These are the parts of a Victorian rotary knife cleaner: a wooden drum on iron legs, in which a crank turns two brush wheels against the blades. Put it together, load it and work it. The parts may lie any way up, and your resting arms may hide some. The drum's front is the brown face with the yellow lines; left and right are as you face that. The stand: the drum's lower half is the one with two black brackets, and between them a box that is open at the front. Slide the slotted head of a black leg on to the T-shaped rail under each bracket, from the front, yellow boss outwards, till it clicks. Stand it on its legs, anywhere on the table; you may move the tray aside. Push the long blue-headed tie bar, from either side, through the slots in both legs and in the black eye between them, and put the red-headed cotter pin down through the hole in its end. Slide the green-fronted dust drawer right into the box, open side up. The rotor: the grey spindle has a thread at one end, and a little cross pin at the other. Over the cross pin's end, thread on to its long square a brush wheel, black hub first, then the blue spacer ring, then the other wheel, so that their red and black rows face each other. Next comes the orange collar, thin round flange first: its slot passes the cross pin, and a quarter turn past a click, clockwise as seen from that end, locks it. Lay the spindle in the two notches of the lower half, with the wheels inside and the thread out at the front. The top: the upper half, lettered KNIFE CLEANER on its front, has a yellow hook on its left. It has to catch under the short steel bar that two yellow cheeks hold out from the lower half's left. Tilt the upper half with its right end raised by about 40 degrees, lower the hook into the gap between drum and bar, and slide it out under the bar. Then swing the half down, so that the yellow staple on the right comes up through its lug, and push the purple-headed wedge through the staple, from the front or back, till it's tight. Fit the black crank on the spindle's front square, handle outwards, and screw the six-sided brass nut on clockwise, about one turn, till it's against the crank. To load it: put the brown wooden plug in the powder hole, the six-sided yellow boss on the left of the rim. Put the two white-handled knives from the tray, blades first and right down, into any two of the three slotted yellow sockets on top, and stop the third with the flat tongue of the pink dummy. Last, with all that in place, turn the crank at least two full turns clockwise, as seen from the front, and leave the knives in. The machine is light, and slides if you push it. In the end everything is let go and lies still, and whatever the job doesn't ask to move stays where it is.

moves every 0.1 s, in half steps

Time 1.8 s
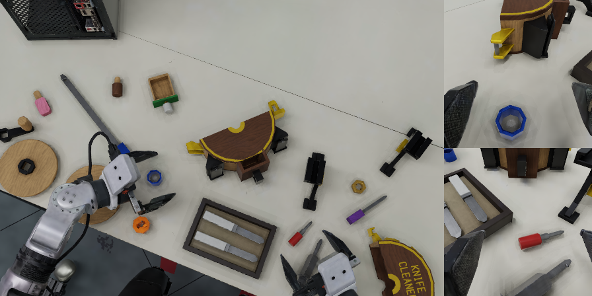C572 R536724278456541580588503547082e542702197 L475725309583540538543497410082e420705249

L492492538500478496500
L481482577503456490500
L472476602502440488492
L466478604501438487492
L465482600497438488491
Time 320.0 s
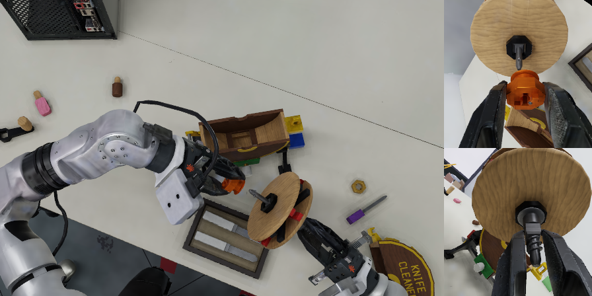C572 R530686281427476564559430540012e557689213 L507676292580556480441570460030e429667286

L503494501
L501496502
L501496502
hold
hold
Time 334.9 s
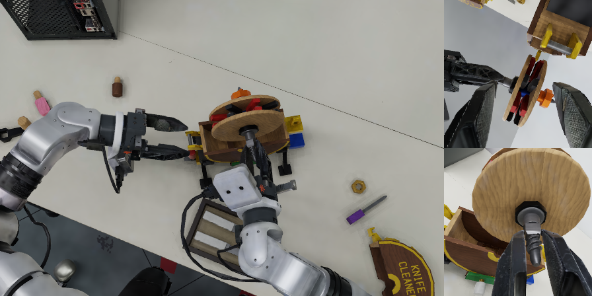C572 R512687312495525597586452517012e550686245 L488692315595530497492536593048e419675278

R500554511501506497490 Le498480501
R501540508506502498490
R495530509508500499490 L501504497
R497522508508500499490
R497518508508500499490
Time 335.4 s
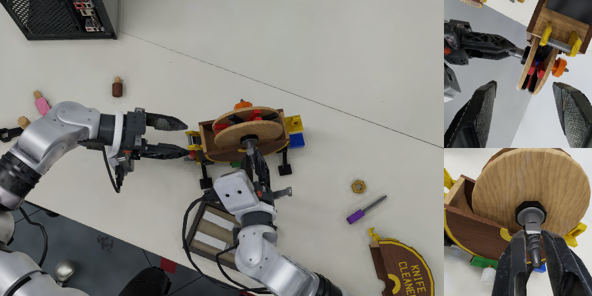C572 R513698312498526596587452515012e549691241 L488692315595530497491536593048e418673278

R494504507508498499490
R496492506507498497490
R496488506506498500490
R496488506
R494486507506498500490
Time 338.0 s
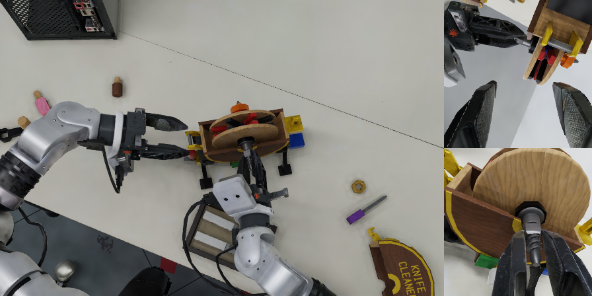C572 R512703313496522598586452514012e548694239 L488692315595530497492536593048e418673278

R499508498
R499506498
R500506500
R500504500
hold
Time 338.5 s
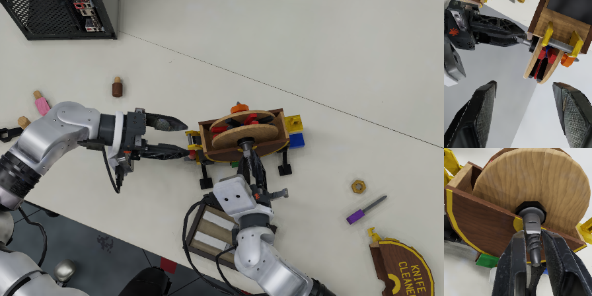C572 R512704313496522597587452514012e548694239 L488692315595530497492536593048e418673278

R500500500
hold
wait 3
R502500499
R501500497498500501520
R501500497500500500520
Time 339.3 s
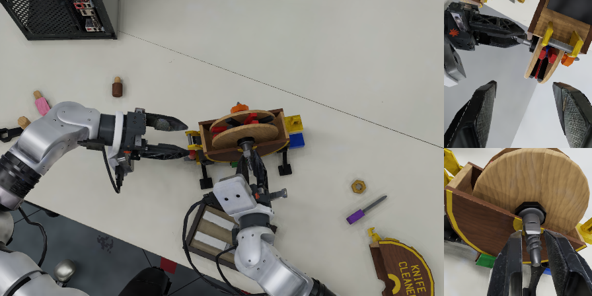C572 R512704313496522597587452515023e548694239 L488692315595530497492536593048e418673278

R502500499500502500515
hold
hold
hold
hold
R500498485
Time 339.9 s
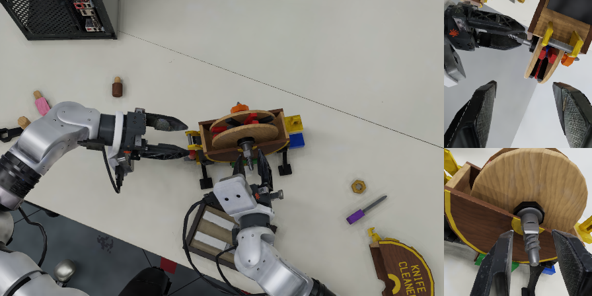C572 R512703313497522597587452514031e549694238 L488692315595530497492536593048e418673278

R501496470
R501492461
R503492458
R501492459
R500492457
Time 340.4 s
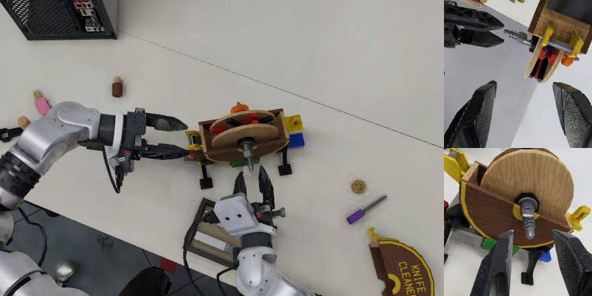C572 R513701305497522598587452514031e551694234 L488692315595530497492536593048e418673278

R500496472
R501500487
R502504495
R503504497
R501504497
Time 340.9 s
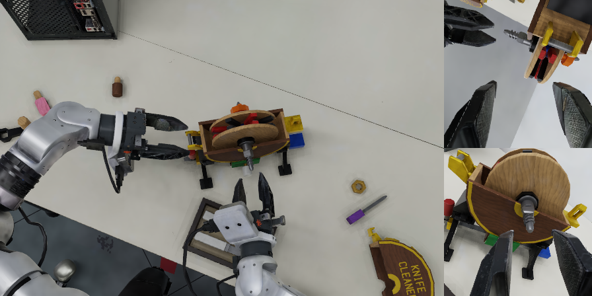C572 R512701302496522598587452514031e552694233 L488692315595530497492536593048e418673278

R502506499
R502504499
hold
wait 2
R547494488485508510500
R596484476470516521500
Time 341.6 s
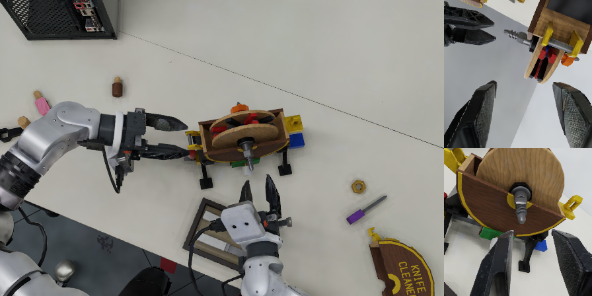C572 R519701301500528596588455513031e554691229 L488692315595530497492536593048e418673278

R621478462464520529500
R614478456464520534500
R606492447470518532500
R603500441475516529500
R596510433481514523496
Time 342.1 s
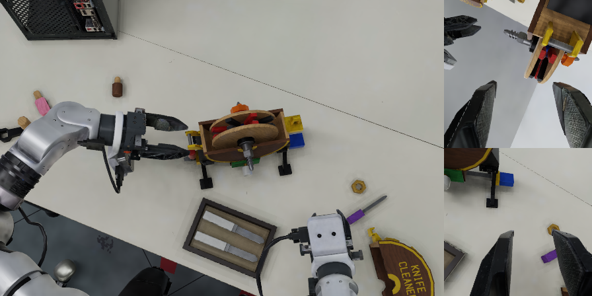C572 R546706285507558581597477508030e561673208 L488692315595530497492536593048e418673278

R591502437490510517500e477444410
R585486438494506513500e471490417
R597470435498506505500
R601464418492504497500
R597470403486504497500
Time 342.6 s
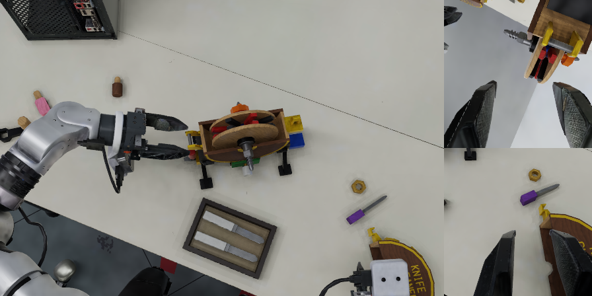C572 R563708266501569572600492506028e554668189 L488692315595530497492536593048e418673278

R587480390480500497500
R581486385476498499500
R567504382472492500500
R554516383473488502500
R541532399475488502500
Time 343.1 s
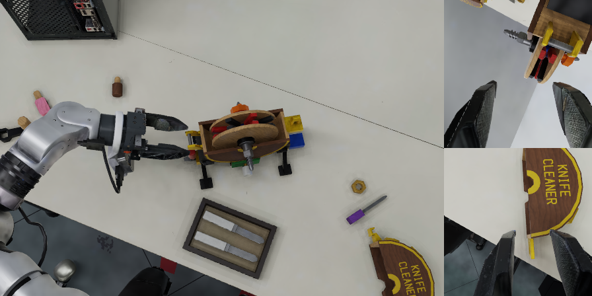C572 R575710241494582557599498513028e548666181 L488692315595530497492536593048e418673278

R532542414477488501500
R518552448484492502500
R512556471488496503500
R506552493492500501500
R504546500
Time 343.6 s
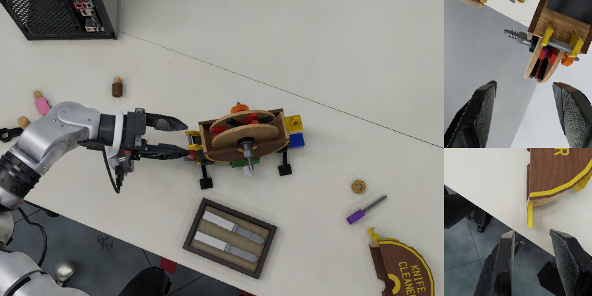C572 R578720234489586549598501519028e548667182 L488692315595530497492536593048e418673278

R503530497
R503514492
R505504491
R506502493
R506502493
R506502493
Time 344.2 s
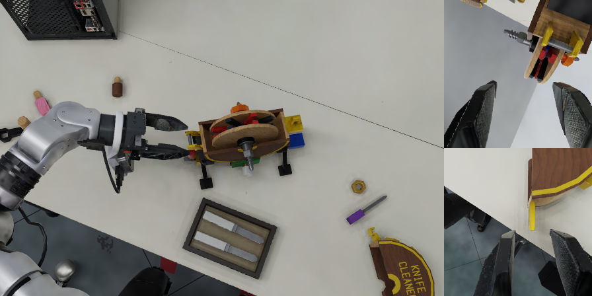C572 R578722234490587549598501519028e549667183 L488692315595530497492536593048e418673278

R506502493
R505500496
hold
hold
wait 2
R496516512502502499500
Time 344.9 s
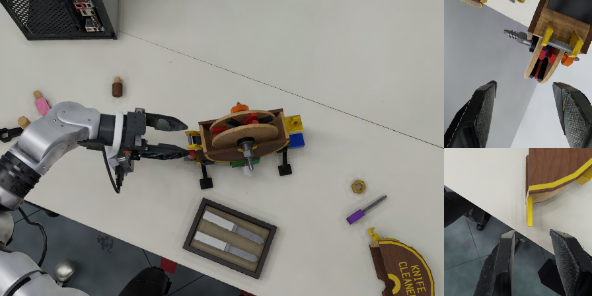C572 R578723233490587548598501518028e549667183 L488692315595530497492536593048e418673278

R494534524
R491542525
R490540519
R491532510
R493526509
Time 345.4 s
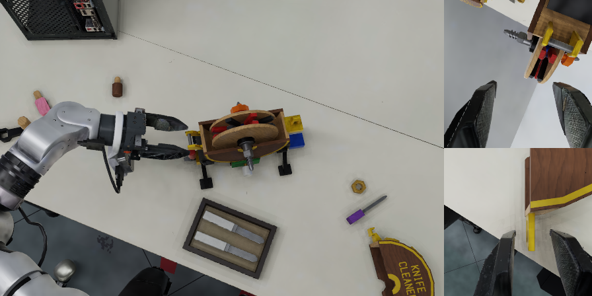C572 R578730238492587548598500517028e551671185 L488692315595530497492536593048e418673278

R493520509
R495518509
R495510504
R496506501
R497502503501500502472
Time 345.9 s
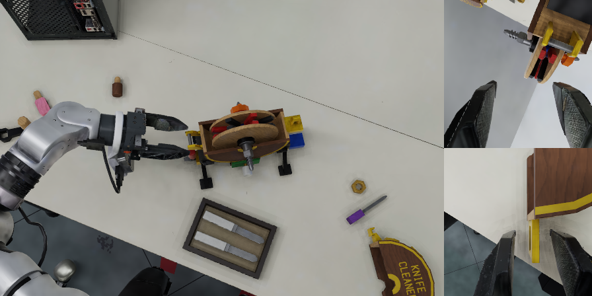C572 R577732239492587548599500517028e552672186 L488692315595530497492536593048e418673278

R496502501501500502472
R497500503501500502487
hold
hold
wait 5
L496482500481490506507
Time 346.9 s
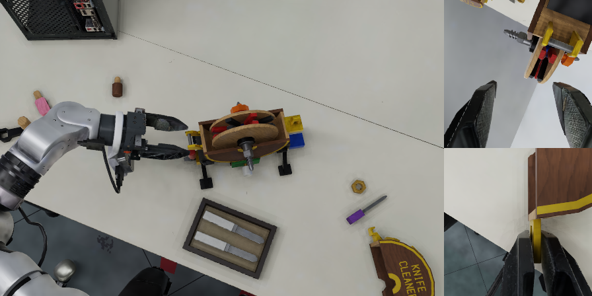C572 R577732239491587548599501517005e552672187 L488692315595530498491537593050e419672278

L491464499461480511507
L493458494445474513511
L499466487441474513508
L505480485439472514511
L512486482439472516508
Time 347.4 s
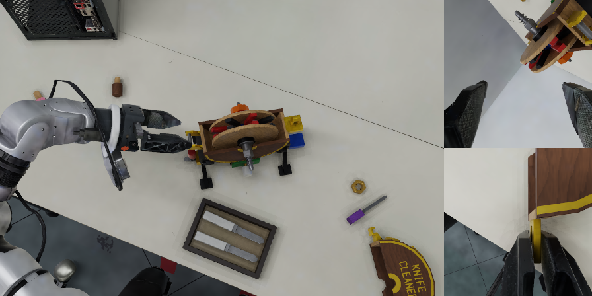C572 R577732239491587548599501517005e552672186 L488684314591541504468564570067e420666280

R498468505505496496496 L521490477439474514511
R494436511508492493496 L526494472437476515508
R493428531519486484496 L528496474436474513500
R492436549530480477496 L531498475436474513500
R490454549531476475496 L532500477436472513500
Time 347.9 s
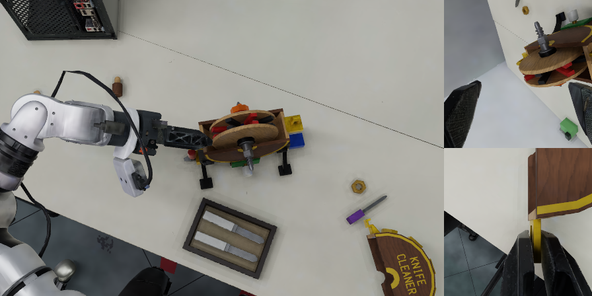C572 R575723243493583556597492524005e550669184 L493681310585553504449580531076e423662282

R490464541527476472496 L532502477439472514500
R490470539527476470496 L532504477439472514500
R490472539529476471496 L532504477439472514500
R490474539527476472496 L532502477439472514500
R487478538527476472496 L532502478439472516500
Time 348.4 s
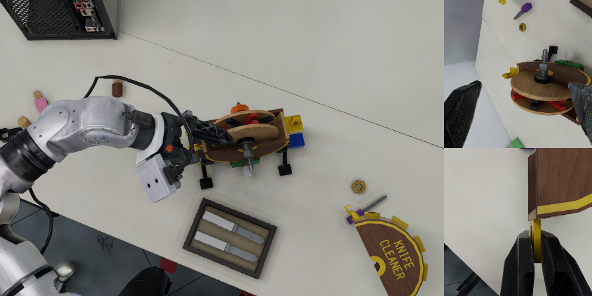C572 R573718251497571570588469535005e548672182 L500680305578562497438577484076e426659283

R484478536527476472496 L532504478439472516500
R484478535528476474496 L532504478440472518500
R484480535526476474496 L532504478442470517500
R485482532526478474496 L534504478442470517500
R485482532526478474496 L534506478442470517500
